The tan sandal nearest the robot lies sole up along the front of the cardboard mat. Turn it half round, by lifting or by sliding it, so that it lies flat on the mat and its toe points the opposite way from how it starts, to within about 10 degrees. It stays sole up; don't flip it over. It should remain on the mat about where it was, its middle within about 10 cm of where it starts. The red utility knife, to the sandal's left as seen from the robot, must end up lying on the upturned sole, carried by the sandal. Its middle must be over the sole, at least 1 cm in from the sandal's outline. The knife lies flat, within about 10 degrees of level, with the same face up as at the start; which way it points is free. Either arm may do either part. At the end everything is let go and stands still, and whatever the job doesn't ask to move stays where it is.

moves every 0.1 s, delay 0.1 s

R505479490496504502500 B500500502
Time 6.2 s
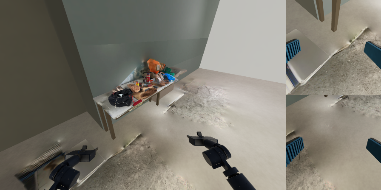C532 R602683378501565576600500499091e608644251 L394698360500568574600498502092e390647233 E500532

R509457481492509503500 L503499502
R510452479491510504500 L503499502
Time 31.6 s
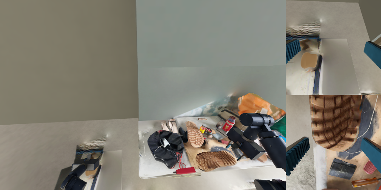C532 R645671337495600499487501599066e635622277 L394728359500568574600497502092e398647238 E500532

R460469491500499501493
R458471491
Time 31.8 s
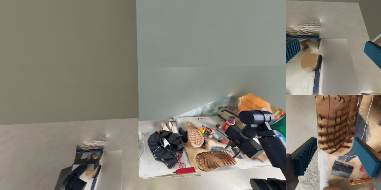C532 R635662335495600499487501599052e631622279 L394728359500568574600497502092e398647238 E500532

R476484495
R494496499e504498499
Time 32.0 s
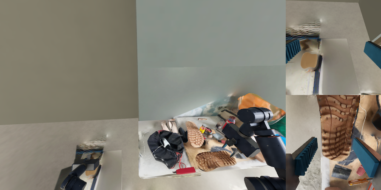C532 R629658334494600499486500599051e629623281 L394728359500568574600497502092e398647238 E500532

R500499500e507497498
hold
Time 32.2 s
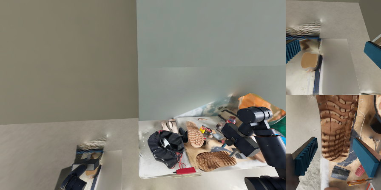C532 R629658333494600499486501599051e629622281 L394728359500568574600497502092e398647238 E500532

hold
hold
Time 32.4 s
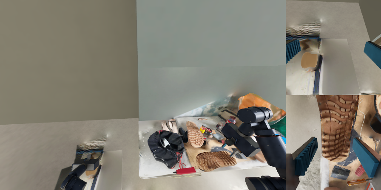C532 R629658333494600499486501599051e630622280 L394728359500568574600497502092e398647238 E500532

R488507500e494505498
R456525497500500502500e476518492
R419542490499500506500e457531483
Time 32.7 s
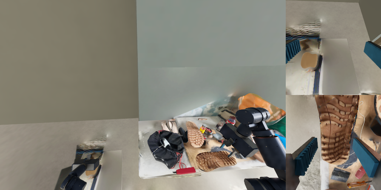C532 R620663333493600499486500599051e624626279 L394728359500568574600497502092e398647238 E500532

R394547479499501509500e444535473
R386539469499502512500e441532466
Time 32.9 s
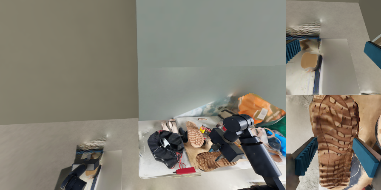C532 R598673329487599499488500599051e613633273 L394728359500568574600497502092e398647238 E500532

R400526467498503513500e448523467
R436512477498502509500e467512478
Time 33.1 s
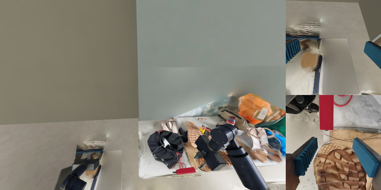C532 R580678324480598498490500599051e605638268 L394728359500568574600497502092e398647238 E500532

R475503490499500503500e487504491
R496500498
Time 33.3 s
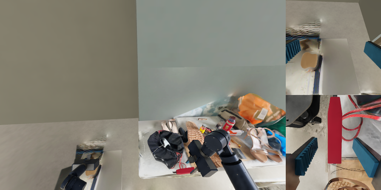C532 R570680320475597497491501600051e599640264 L394728359500568574600497502092e398647238 E500532

hold
hold
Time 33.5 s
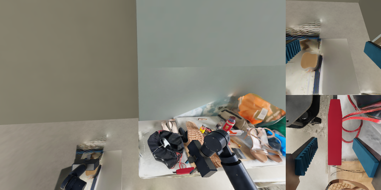C532 R569680320475597497491501600051e598640264 L394728359500568574600497502092e398647238 E500532

hold
R502505500
R505511500
R506512499
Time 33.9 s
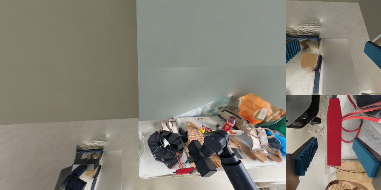C532 R570682320474597497491500600051e599641263 L394728359500568574600497502092e398647238 E500532

R504508499
R502509500
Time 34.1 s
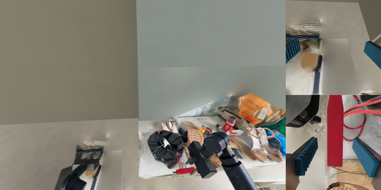C532 R571684320474597497490500600051e600641262 L394728359500568574600497502092e398647238 E500532

R501512500
R500509500
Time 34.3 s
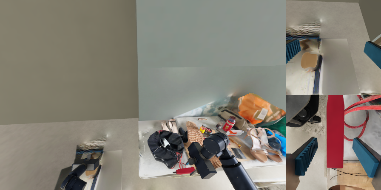C532 R571686320474597497491500600051e600641261 L394728359500568574600497502092e398647238 E500532

R500507500
R500507500
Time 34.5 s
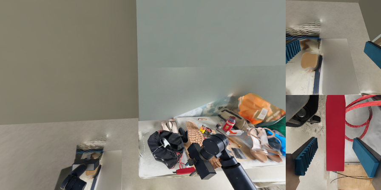C532 R571689320474597497491500600051e600642260 L394728359500568574600497502092e398647238 E500532

R500504500500501500460
R500501500500501500460
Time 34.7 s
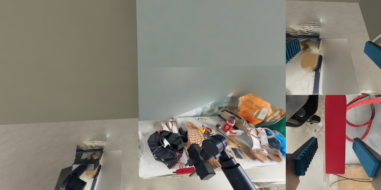C532 R571690320474597497491500600042e601642260 L394728359500568574600497502092e398647238 E500532

R500500500500500500467
R500499500500500500473
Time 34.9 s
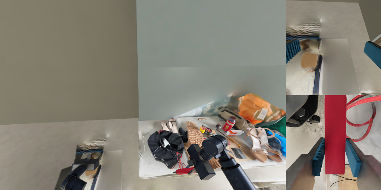C532 R571690320474597497491500600027e601642259 L394728359500568574600497502092e398647238 E500532

R500499500500500500473
R501500500500500500473
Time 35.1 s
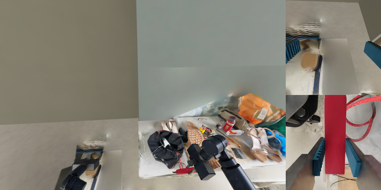C532 R571690320474597497491500600027e601642259 L394728359500568574600497502092e398647238 E500532

R502494500
R502487500
R505473502
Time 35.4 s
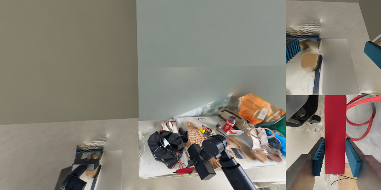C532 R571689319475597497491501600027e601642260 L394728359500568574600497502092e398647238 E500532

R507461502
R512462508
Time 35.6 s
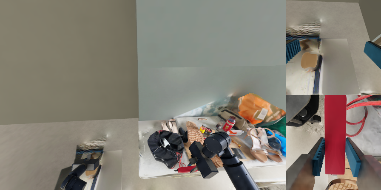C532 R573682320475597497492501600027e601640263 L394728359500568574600497502092e398647238 E500532

R517467514e517486526
R511482510e516491515
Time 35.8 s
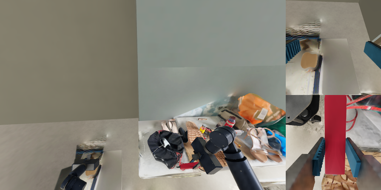C532 R576674322474597497492500600027e602638268 L394728359500568574600497502092e398647238 E500532

R504496503
hold
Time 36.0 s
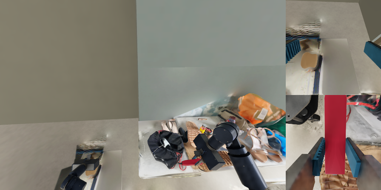C532 R578671324474597498492500600027e605636271 L394728359500568574600497502092e398647238 E500532

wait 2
R506501502e504499501
R524505509500497499490e515495504
